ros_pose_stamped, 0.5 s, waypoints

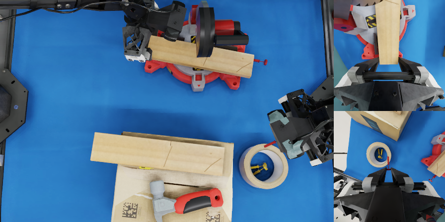R -78 -265 115, -13 21 -97, 92 38 -4, 13. L 166 49 58, -6 -27 -96, -98 20 0, 60. Camera -178 7 784, 23 0 -97, 2 -100 1
right_pose: {position: {x: -0.0780, y: -0.2652, z: 0.1145}, orientation: {x: -0.555, y: -0.823, z: -0.051, w: 0.111}}
right_gripper: {position: 0.0132}
left_pose: {position: {x: 0.1663, y: 0.0490, z: 0.0584}, orientation: {x: 0.628, y: -0.765, z: 0.088, w: 0.110}}
left_gripper: {position: 0.0604}

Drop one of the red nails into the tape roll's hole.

right_pose: {position: {x: -0.1185, y: -0.2501, z: 0.1061}, orientation: {x: -0.502, y: -0.860, z: -0.043, w: 0.083}}
right_gripper: {position: 0.0000}
left_pose: {position: {x: 0.1702, y: 0.0510, z: 0.0584}, orientation: {x: 0.632, y: -0.763, z: 0.089, w: 0.108}}
left_gripper: {position: 0.0450}
